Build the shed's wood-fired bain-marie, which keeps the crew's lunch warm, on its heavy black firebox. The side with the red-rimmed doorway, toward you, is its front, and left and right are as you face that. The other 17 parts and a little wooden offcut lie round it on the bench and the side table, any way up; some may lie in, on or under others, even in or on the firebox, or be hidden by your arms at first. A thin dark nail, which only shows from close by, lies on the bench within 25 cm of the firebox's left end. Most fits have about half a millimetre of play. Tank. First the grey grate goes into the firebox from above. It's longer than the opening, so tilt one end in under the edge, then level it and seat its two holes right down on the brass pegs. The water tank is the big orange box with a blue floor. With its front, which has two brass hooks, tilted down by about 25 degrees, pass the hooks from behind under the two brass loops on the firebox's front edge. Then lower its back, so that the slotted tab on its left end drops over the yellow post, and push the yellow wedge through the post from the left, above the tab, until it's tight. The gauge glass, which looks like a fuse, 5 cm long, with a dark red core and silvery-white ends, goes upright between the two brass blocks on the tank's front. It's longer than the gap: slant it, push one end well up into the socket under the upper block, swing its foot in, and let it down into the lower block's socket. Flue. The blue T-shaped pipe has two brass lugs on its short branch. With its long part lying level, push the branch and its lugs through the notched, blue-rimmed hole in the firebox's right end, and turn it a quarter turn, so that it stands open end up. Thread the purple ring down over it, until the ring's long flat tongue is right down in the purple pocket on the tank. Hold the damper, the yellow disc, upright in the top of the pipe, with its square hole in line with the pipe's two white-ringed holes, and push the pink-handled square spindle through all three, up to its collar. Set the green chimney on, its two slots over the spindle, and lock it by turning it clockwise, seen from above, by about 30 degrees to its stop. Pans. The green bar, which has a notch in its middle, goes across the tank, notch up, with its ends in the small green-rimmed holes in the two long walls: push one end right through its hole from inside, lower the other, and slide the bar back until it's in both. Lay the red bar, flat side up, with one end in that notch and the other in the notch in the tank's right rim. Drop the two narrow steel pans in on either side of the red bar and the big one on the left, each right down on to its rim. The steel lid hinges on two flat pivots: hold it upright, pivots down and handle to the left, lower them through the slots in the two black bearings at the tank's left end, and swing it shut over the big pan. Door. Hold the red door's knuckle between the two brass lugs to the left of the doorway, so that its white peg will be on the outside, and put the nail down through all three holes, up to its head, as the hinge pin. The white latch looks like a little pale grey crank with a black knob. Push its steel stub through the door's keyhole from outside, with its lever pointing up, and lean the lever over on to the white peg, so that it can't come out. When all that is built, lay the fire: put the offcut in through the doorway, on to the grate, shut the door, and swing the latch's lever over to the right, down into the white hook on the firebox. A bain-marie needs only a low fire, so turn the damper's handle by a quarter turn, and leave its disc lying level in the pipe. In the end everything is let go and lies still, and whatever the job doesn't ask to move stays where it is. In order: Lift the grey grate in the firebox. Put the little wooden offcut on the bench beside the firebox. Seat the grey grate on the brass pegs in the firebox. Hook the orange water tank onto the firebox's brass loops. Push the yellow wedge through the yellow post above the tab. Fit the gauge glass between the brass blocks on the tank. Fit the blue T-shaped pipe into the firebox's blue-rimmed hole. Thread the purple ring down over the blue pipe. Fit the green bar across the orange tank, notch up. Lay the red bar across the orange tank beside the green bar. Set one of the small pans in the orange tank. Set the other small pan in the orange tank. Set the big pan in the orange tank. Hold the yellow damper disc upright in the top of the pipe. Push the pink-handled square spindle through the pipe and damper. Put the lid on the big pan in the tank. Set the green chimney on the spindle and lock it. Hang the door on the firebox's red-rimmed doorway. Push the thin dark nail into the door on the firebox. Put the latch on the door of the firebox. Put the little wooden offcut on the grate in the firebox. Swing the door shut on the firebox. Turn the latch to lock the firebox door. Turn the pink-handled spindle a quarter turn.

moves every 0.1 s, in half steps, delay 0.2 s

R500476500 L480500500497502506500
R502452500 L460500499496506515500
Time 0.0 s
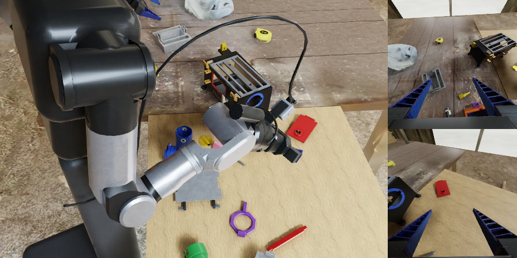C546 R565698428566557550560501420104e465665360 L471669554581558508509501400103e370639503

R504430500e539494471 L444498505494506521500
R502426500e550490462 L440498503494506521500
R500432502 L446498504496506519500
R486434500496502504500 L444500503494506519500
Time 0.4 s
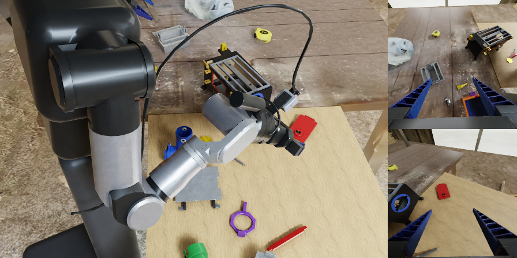C546 R565691427565557550559502420104e468664358 L465669553576565502505498400103e368635506

R477434493491506511500e563490503 L438498503492506521500
R479436494493504509500e570486500 L442498503494506521500
R465460494489504513500 L440498503494508521500
R451482492484508522500 L430498502493508525500
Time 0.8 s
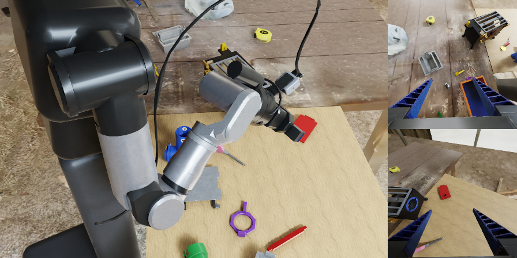C546 R562678426564562546557502418104e478663357 L453669552566575495500494400103e366627509

R461488496488506516500e554484514 L446498504494504519500
R461486495490506517500e588456474 L446498502494506519500
R448490486483508524500 L432498500493508523500
R469488490486504514500 L452496504496504517500
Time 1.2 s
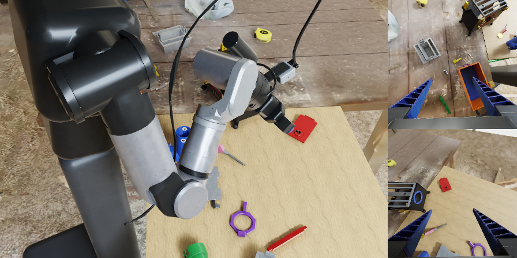C546 R552673424555575536552502415104e493658359 L439669552551585487495488401103e364619513

R463492480482508516500e620364458 L462498502495504513500
R445492480481510524500 L456498499494506515500e495454511
R447486478477508523500 L472500501497502510500e493458505
R444486482479510527500e562394529 L490502503
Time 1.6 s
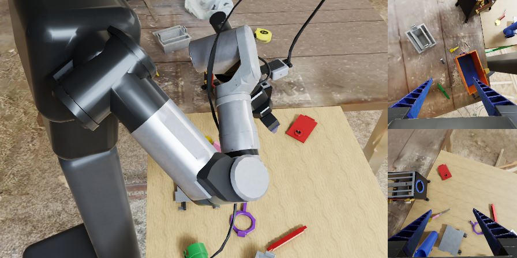C546 R543672422545585527547503412104e515638349 L430668552541589482493484402103e364614515

R446486482479512527500e546412531
R448486484481512524500
R471492491487506514500
R473494493489504513500e512466515 Le496484498
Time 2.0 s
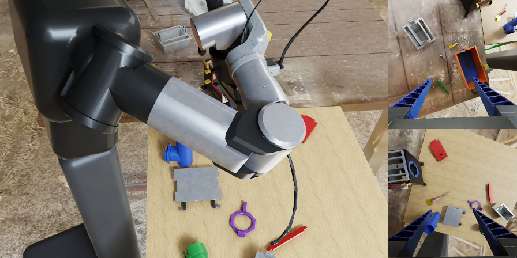C546 R529669417525596507539497408104e529616354 L427668553537591481492482402103e364609516

R462494488488508518500e512462515 Le496482498
R471492489489508513500 L496502498
R481496494493504509500
R483496496495504509500
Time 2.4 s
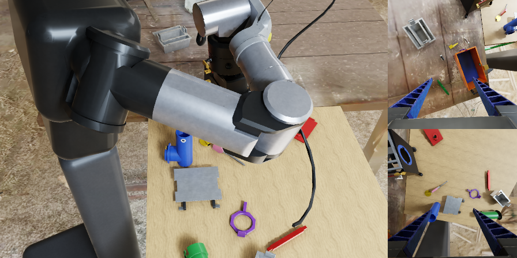C546 R521668415514599498535493407104e532609359 L427668553537591481493482402103e363607516

R481496494495504509500e506462503
R485496496495502507500e506454501
R493498495495502505500
R490500497496502504500
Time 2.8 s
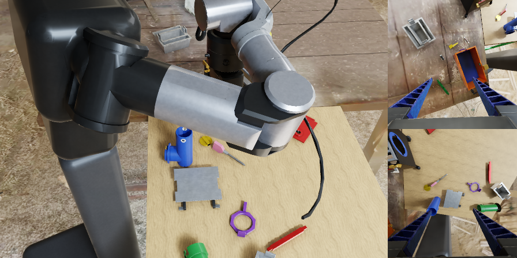C546 R517667414507600494534492406104e533606360 L427668552537591481493482402103e363607516

R490498497496502504500e502470502
R490498497496502504500e502460502
R495498495496504502500
R496498496
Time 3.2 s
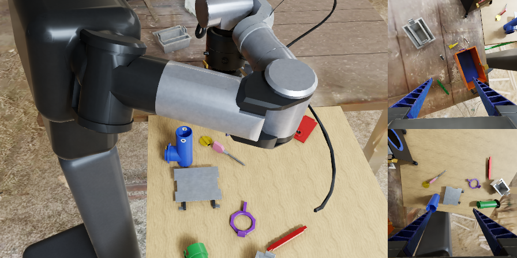C546 R515667414503600491533490406104e533601361 L427668552537591481492482402103e363607516

hold
Re500466498
Re500466498
R504500498 Le498490500
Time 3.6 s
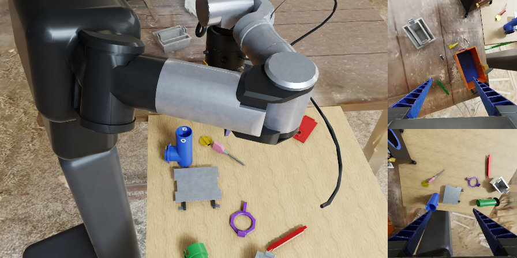C546 R514667413502599490532490406104e533598361 L427668552537591481492482402103e363606516

Le498490500
hold
hold
hold
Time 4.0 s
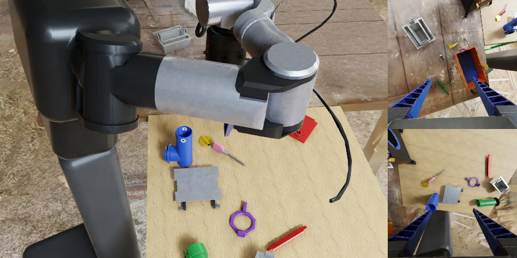C546 R514667413502599490531489406104e533595361 L427668552537591481493482402103e363605516

R509504521503512506460 L523500491490494499460
R515508543505524509460 L544500483482490498460
R520512550507530511460 L558500477476486499460
R522512550507532511460 L563502474472484499468
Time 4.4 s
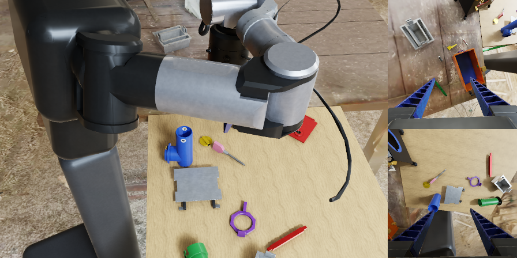C546 R515667416499600491526491404080e534595362 L430668551538590477495477403080e364605517

R516508536503522508471e502492514 L546502482482488498480
R514508533503520508487e502490516 L544502483482490502493
R519508538505524507500 L557502475476490505500
R517508538505524507500 L560502479478490505500
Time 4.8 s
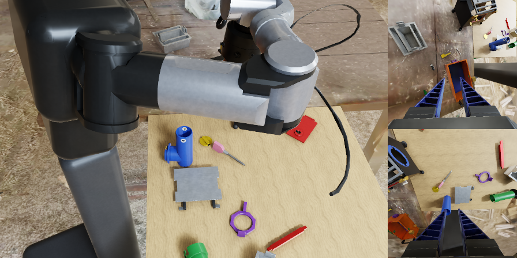C546 R518669424492600495510496401032e534596365 L440668547541585468503464407040e370604523

R514508537505522507500 L558502477483490508500
R517508538505522507500 L563502474483492512500
R517508540505524507500 L567500474483494512500
R509506525503514506500 L539502487491496507500
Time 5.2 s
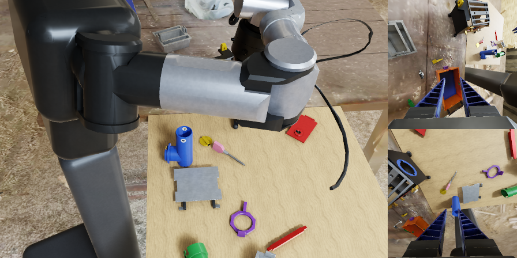C546 R522671433486599501492500400030e534598368 L453669540540581457513448415039e379602530

R509506523503514506500 L539502485493498509500
R512508533505520507500 L554502478492494515500
R515508539505524509500 L567498474492496515500
R509504523503514506500 L543498485495498509500
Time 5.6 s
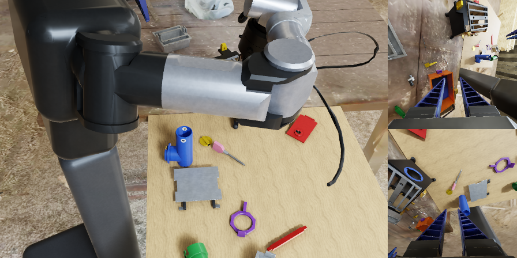C546 R525672439482598506479502402030e534600371 L463669536535580451521443421039e389601535

R511506525503514506500 L545500485499498510500
R514508535505520507500 L556502479500494516500
R517508540505524507500 L569498470500496516500
R509504523503514506500 L542498483501498510500
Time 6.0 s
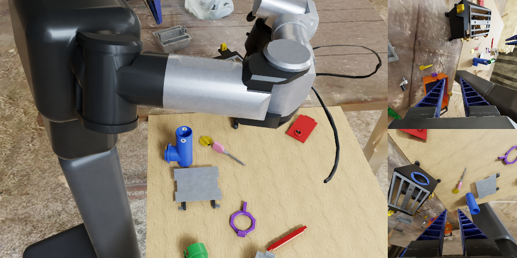C546 R528673446479597511466504406030e534602373 L474670532528582450529443423039e400605538

R509506523505514505500 L544498483505496509500
R514508535505520507500 L554502480510492517500
R515508541505524509500 L569498470510494517500
R509504525503514506500 L542498483505496509500
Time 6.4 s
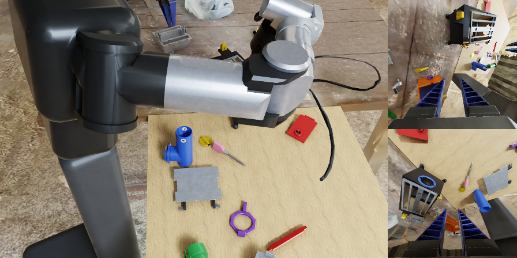C546 R530675452476596517454505411030e534604376 L484670528521586453538449423039e412609539

R511506525503516506500 L542498483509494509500
R515508539505524507500 L554502480518488514500e562488495
R515508539505522507500 L559498473515492510500e564484493
R517510542505524509500 L558500477519488510500
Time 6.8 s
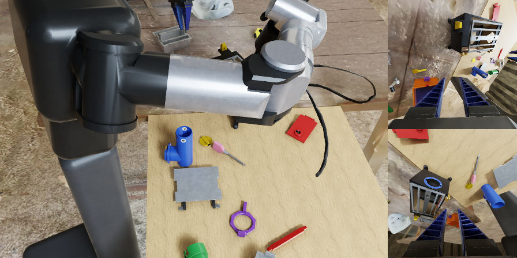C546 R533676458475594522444505417030e534606379 L492670525515590460547457423039e422610538

R520510550507530511500e492528521 L562502477523482511500
R514508535505522507500e494524515 L548496478517490506500
R514508531505518507500 L538498483517492504500
R516508536505522507500 L537500488519486504500
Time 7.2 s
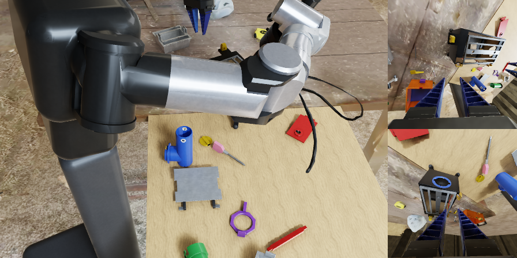C546 R537678468474591532428504431030e532610383 L506670519511596476558474423039e437608535

R514508533503520508500 L538498481516490502500
R509504523503514506500 L527498489512494503500e531480488
R508504519502512504500 L521500489510494503500e525478491
R506504519502510504500 L518500498510492503500
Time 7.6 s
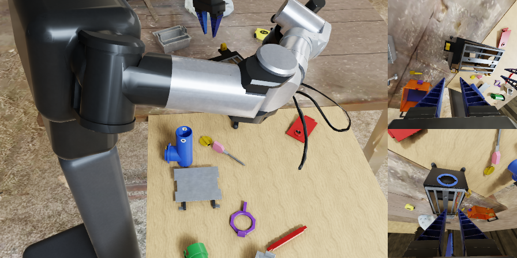C546 R539679474474589538419502441030e531612386 L513671516510599488565484426039e445607532

R504504516502508504500 L517500494508494501500
R506504513502508504500 L514498496506494501500
R503504512502508504500 L512498497504496502500
R503502510502506502500 L512500497504496502500
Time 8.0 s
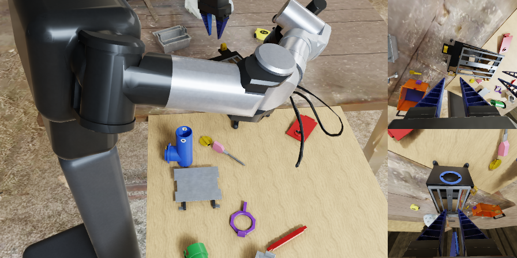C546 R541680477475588541416501446030e531613388 L517671515509599494568489428039e449605530

R503502510500506502500 L510500497506496501500
R501502510500506502500 L510498497506496499500e511482495
R503502506 L508498499e508480497
L504498502
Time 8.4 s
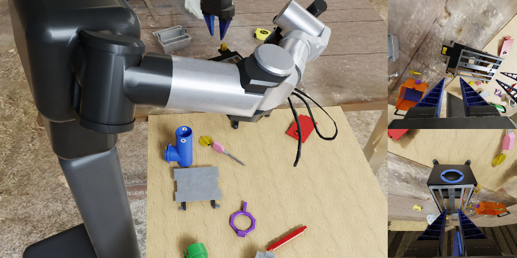C546 R542680479476587543413500451030e530614389 L519671514508600497571492430039e452605529

R500500500
hold
hold
hold
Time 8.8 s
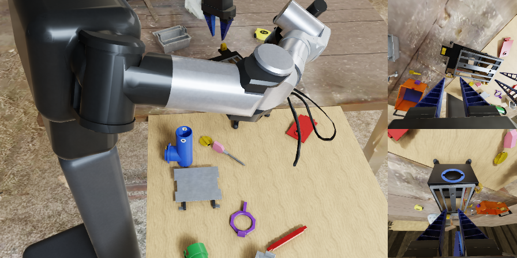C546 R542680480476587544412500452030e530614389 L520671514509600499571493430039e452602529

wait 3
R495514507
R489530511498498500500
R487538512
R493534509
R497524506
R497520506
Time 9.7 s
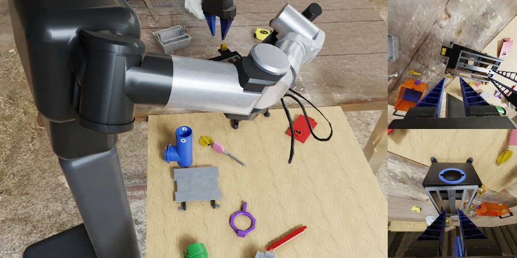C546 R540685482476587543413500451030e529616392 L520671514509600499571493430039e452602528

R497518506
R496518504
R496516504
R498512502
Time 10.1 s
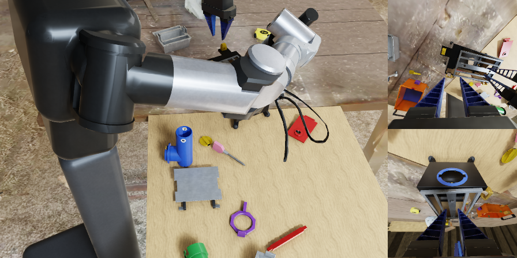C546 R539689484476587543413500451030e527618394 L520671514509600499571493430039e452602528

R498512502
R498514502
R496510502
R498506502
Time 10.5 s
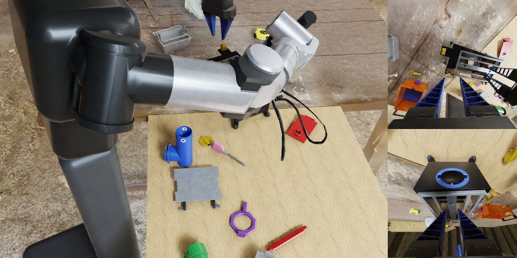C546 R539691485476587543413500451030e527619396 L520671514509600499571493430039e452602528

R500504502
hold
hold
hold
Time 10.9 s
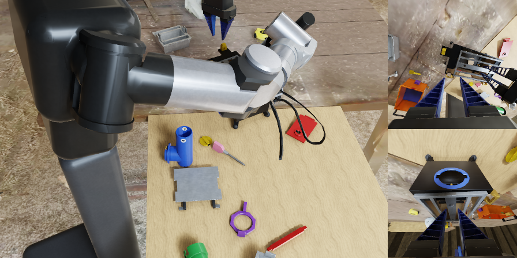C546 R538692486475587543413499451030e526619396 L520671514509600499571493430039e452602528

hold
R500500500500498500471
R500500500500498500471
R500500500500500500484
R500500500500500500484
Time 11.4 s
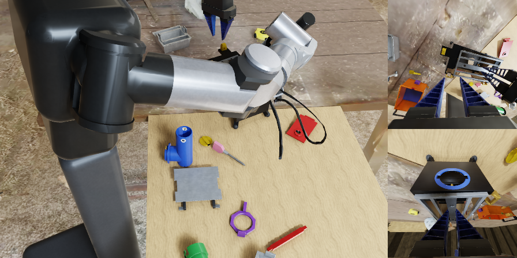C546 R538692486475587543413500451018e526619397 L520671514509600499571493430039e452602528

R500500500500500500484
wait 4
R500480500
R500460500
R488450483498500498490
R473454463496502496490
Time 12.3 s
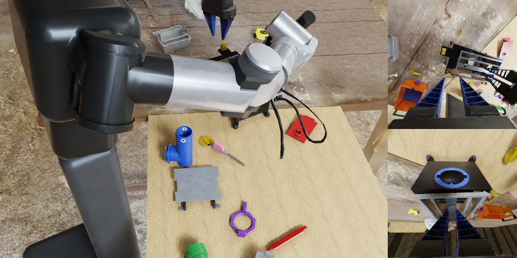C546 R538690485476587542413499451018e527618395 L520671514509600499571493430039e452602528

R460472448493500495490 L507506491
R451488445494500497490 L514514482500502500500
R456496453496498496490 L514514482
R458496453494500497490 L517518476
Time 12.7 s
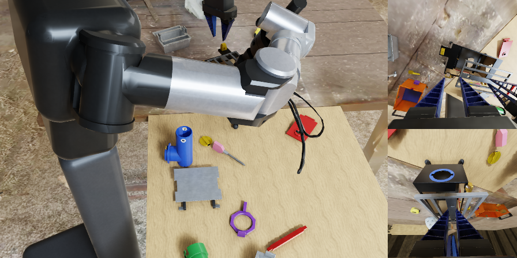C546 R534682477479589540411500454018e531613384 L521672513509600499571493430039e453603528

R455494447494502497490 L524524467500502500500e528504479
R458494451494500497490 L522526467e526504479
R458494453494500497490e500498462 L524528467502504500500
R460492452494500497490e500500462 L529534458
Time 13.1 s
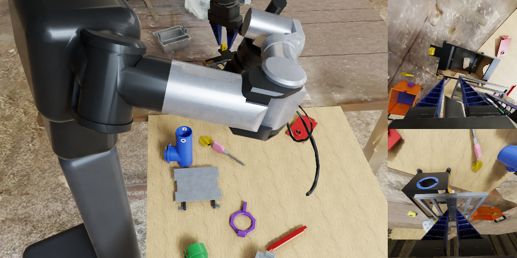C546 R526681467482592536411500455018e533611374 L525676507509600498570493429039e458604524

R467492460 L526528461500504500500
R477494473498500498490 L523522469
R481496478 L521520475500502500500
R484496482498500498490 L517520476
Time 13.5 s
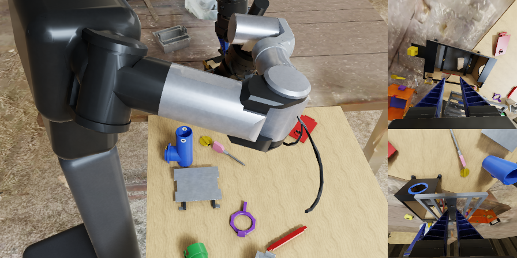C546 R519680458484593532410500456018e533610367 L530682499509600499568493427039e464607518

R488498485 L514516484
R491500491 L509508489500502500500
R496500496 L507506491
L507508491
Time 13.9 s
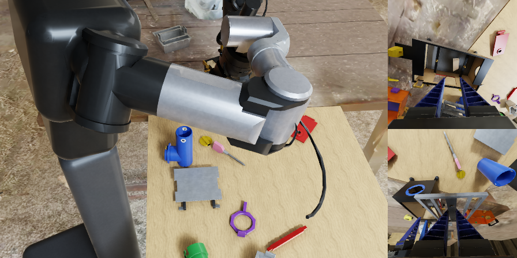C546 R516679455485594531410500456018e533609364 L534685494509600498568493427039e468609514

L507508491
R498498500 L505506495
L505504495
L505504493500502500500
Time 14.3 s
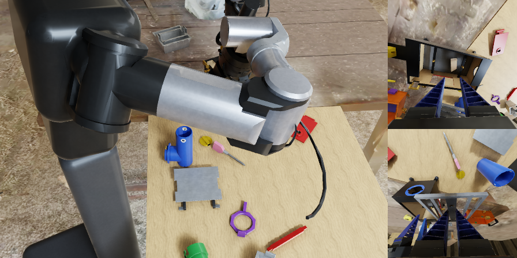C546 R516679455485594531410500456018e533609364 L535687492509600498567493426039e469610512

L505506493
L502504498
hold
hold
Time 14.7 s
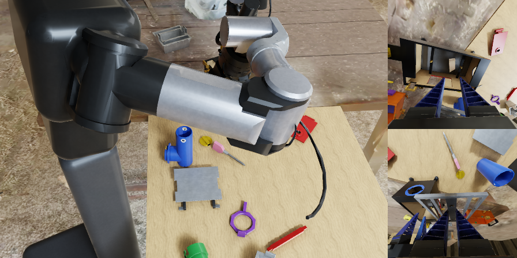C546 R516679455485594531410500456018e533609364 L536688491509600498567492426039e470610510

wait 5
L500520500
L502542500502502502500
L500560500
L502564500500502500500
L500540500
